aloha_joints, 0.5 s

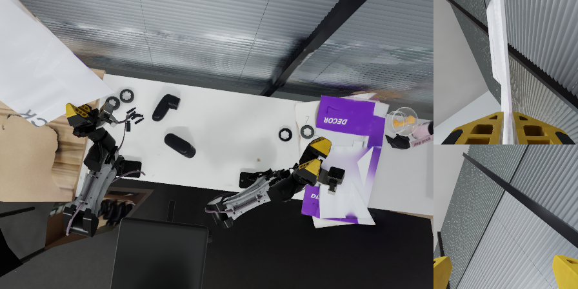R joints -58 22 33 57 -22 113, 99 -350 539, 49 -9 87, 75 -47 -47, 79. L joints -10 32 13 78 -32 103, 170 372 420, 52 45 73, 79 7 -61, 5. Camera 6 -6 1390, 10 -7 -99, 10 -99 8
[-0.166, 0.553, 0.221, 1.358, -0.564, 1.800, 0.06, -1.008, 0.386, 0.577, 0.998, -0.379, 1.979, 0.84]

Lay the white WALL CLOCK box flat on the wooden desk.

[0.026, 0.645, 0.173, 1.290, -0.809, 1.678, 0.00, -1.008, 0.386, 0.577, 0.998, -0.379, 1.979, 0.85]
